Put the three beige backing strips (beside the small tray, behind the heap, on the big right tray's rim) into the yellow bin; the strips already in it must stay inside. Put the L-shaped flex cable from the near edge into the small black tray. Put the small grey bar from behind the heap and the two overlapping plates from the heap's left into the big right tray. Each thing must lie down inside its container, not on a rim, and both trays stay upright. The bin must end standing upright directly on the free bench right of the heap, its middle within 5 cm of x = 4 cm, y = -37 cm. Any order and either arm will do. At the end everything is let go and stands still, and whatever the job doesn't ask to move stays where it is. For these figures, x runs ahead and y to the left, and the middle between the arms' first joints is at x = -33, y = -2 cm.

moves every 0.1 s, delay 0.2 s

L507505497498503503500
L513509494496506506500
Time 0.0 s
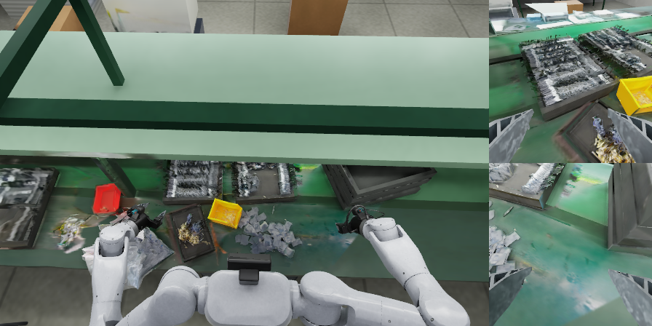C559 R601800358480584550594502535082e617708257 L403794369534557575591500459083e395754245

L523514490493510509489
L528518488491512511489
L531520487491513512488
L530520487491513512493
L531520486490513512489
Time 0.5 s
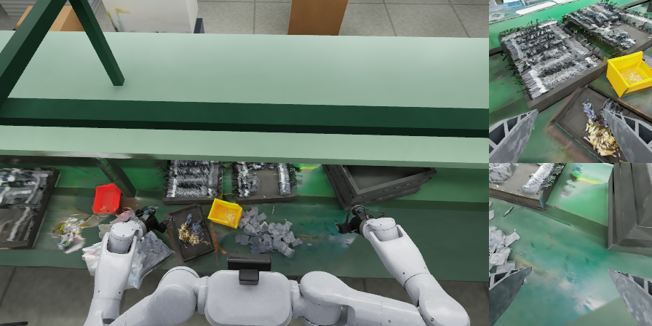C559 R601800358480584550594502535082e617708257 L412800365534569564584508447071e391749247

L530519487491513512492
L531519487491513512489
L530519486491513512493
L531518487491513512490
L530518488491513513493
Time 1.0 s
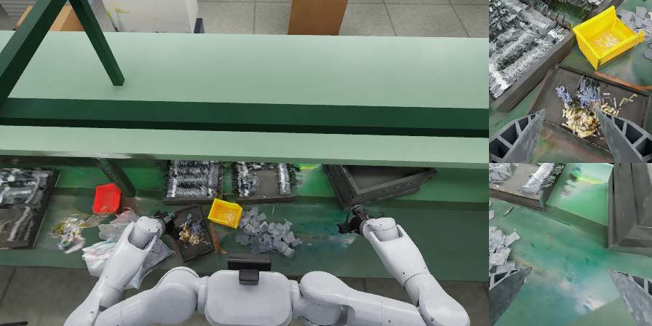C559 R601800358480584550594502535082e617708257 L426810358528585545568516428054e385739258

L530517488491514513489
L528517487491514513492
L523517487491515515489
L526522483489516516493e532451599
L531523482490515513490
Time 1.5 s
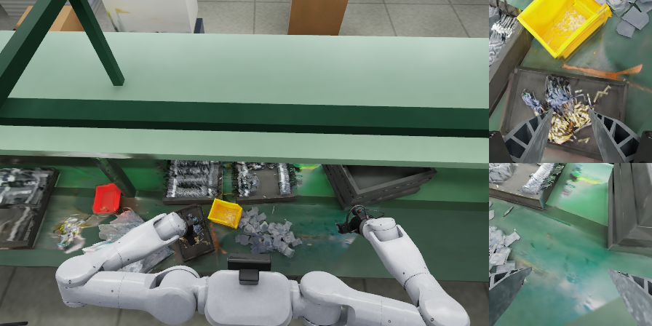C559 R601800358480584550594502535082e617708257 L440819352517595528549517414038e381720288

L530522484491514512492
L522515489494510508500
L521514491494509507492e540496545
L520516490493509509493e549495547
L516513494495510508500
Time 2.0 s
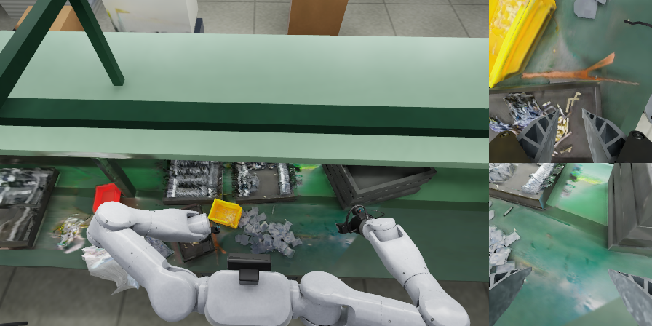C559 R601800358480584550594502535082e617708257 L453828345501599512526511404024e399709323

L514511494496508507500
L512510494495506507500e541498525
L513509495496506505500e544494523
L508506499498506505500
L505505499498505504500
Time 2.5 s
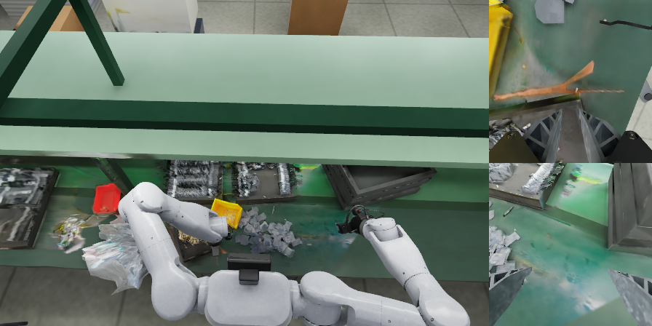C559 R601800358480584550594502535082e617708257 L460834341489599503513505401019e419709338

L505505497497503503500e529495510
L505504498498503503500e532491509
L502502501499504504500
L503503500499503503500
L504504499499502503500e527495505
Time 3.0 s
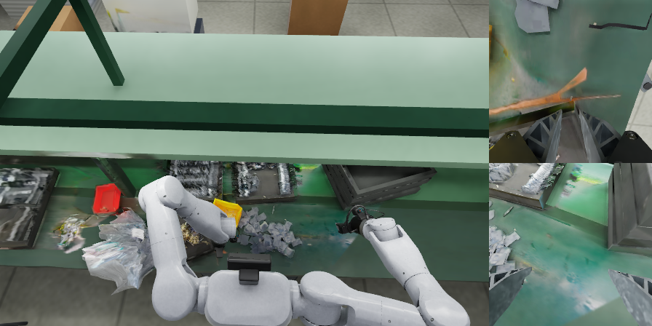C559 R601800358480584550594502535082e617708257 L463836339483598501506502400019e434706344

L504503497e530492504
hold
L498500502
hold
hold
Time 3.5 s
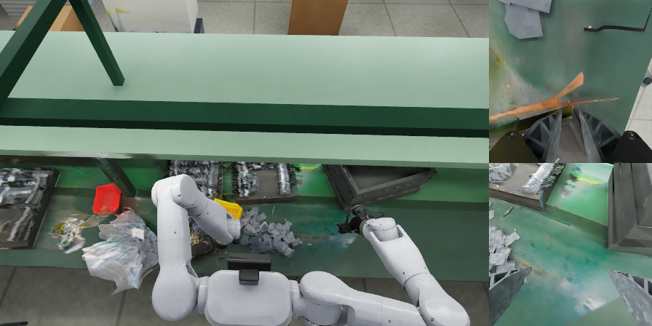C559 R601800358480584550594502535082e617708257 L465837339480598500503501400019e443705345

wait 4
L500503500499500496500
L500506501500500493500
L497509501501500489500
L498512499501500486500
L495513496499499491500e490504499
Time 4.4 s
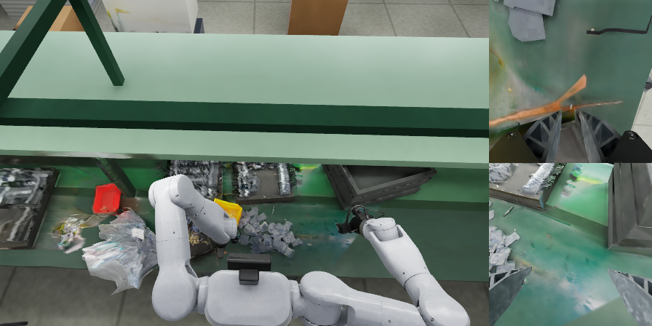C559 R601800358480584550594502535082e617708257 L465839340488599501502501400019e441705344

L496512496499499496500e502505502
L497510499500500498500
L498506499
L497504499
L497504499
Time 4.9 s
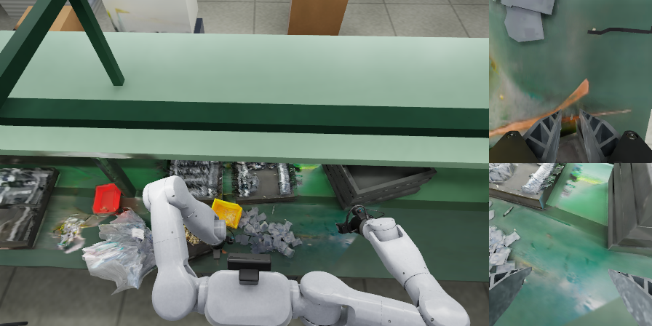C559 R601800358480584550594502535082e617708257 L464844339500600500502500400019e436707344

L495505498e508500502
L497503498e510498502
L497502500
L499503501
L499503501
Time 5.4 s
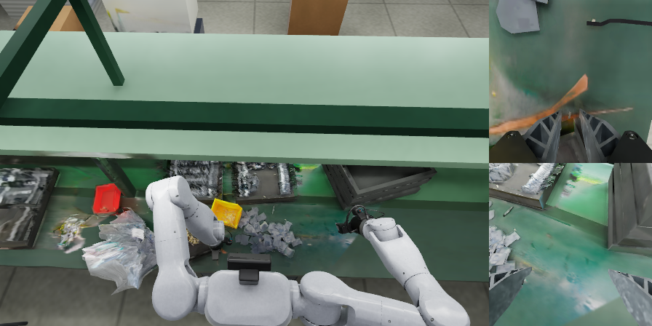C559 R601800358480584550594502535082e617708257 L463846339500600500503500400019e438707345

L500503499
L500503499e508500502
L500503499e508500502
L500503499
L500503499
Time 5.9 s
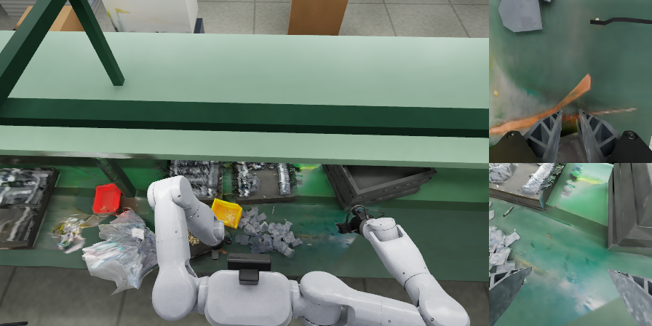C559 R601800358480584550594502535082e617708257 L463846339500600500503500400018e440707345

L500503499
L500503499
L500503499
L500503499
L500503499
L500503499
L500503499
L500503499
L500503499
L500503499500500500482
L500503499500500500482
L500501498500500500494
hold
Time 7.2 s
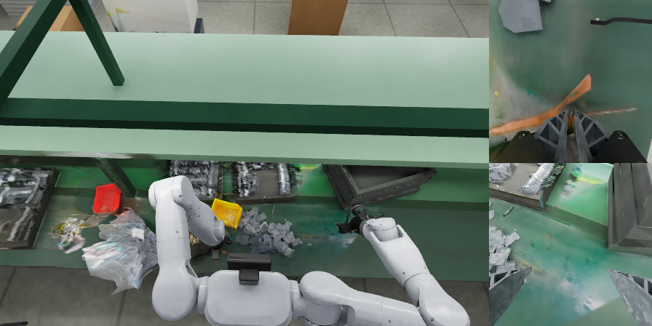C559 R601800358480584550594502535082e617708257 L463846340500600500503500400004e440707345

hold
hold
L500493499
L501486499
L501467501
L502452501
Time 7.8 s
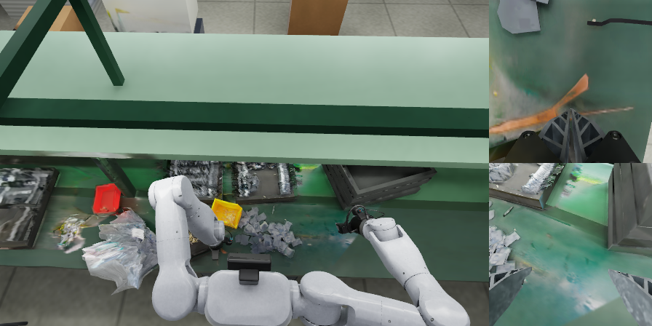C559 R601800358480584550594502535082e617708257 L463845339500600500502500400001e440705344

L502467503
L502488503
hold
hold
hold
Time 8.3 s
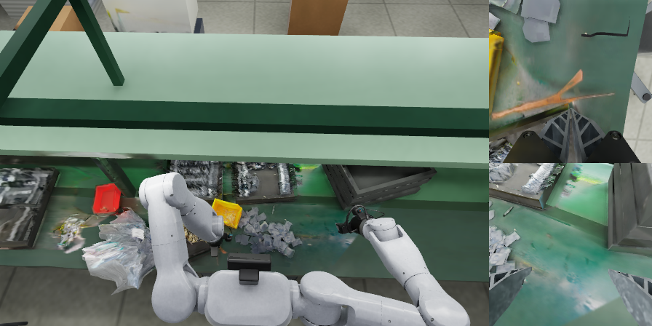C559 R601800358480584550594502535082e617708257 L463832339500600500502500400001e438693340

L502492511
L504485521502500500499
L507476538505500500499
L508471543504500500499
L508476546505500499499
L507483541506500500499e498495496
L507487536505500500499e498499499
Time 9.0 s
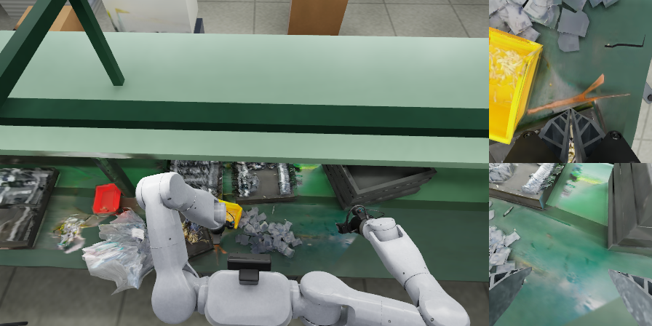C559 R601800358480584550594502535082e617708257 L466823352500600503503503400001e439687337

L508501534504500499499
L506514533505500500499
L506522527504500500499
L506527522
L504531518502500500499
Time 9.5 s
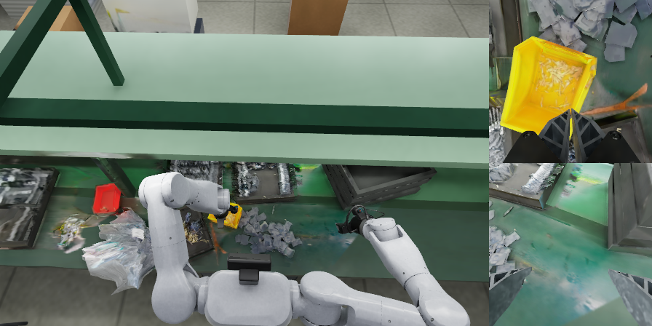C559 R601800358480584550594502535082e617708257 L469822370500599512503512401001e440690339

L504533515503501500499
L503531513
L502529512502500500499
L501517507501500500514
L500507500500500500510
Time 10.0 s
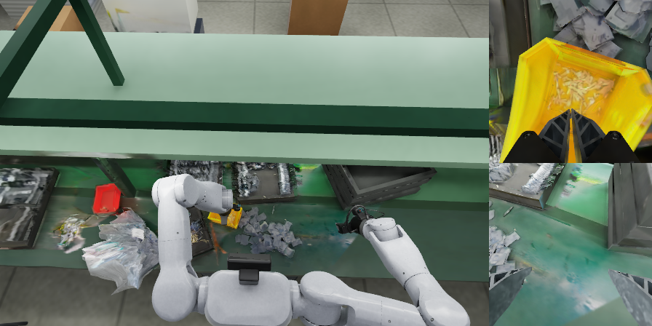C559 R601800358480584550594502535082e617708257 L472837379501599517503517401001e444703344

L500501500500500500506
hold
hold
hold
L500492498
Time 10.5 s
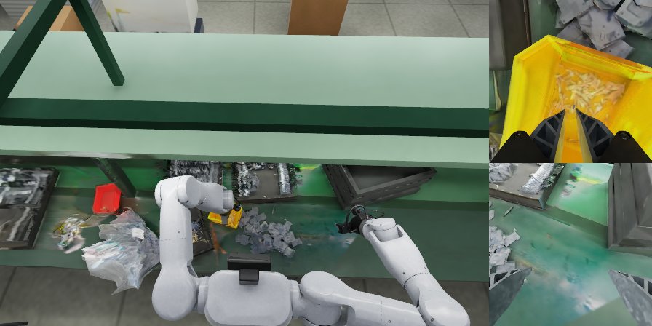C559 R601800358480584550594502535082e617708257 L472839380501598518503517402011e445705345

L500484497
L500471497
L501464497
L501467499
L501475500
L500487500
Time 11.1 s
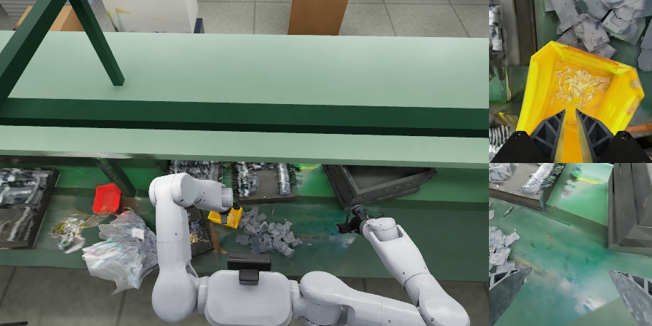C559 R601800358480584550594502535082e617708257 L472829378501599517503517401011e444697343

L501495501
hold
hold
L503496493500496500500
L505493485499492500500
L509490476499487498500
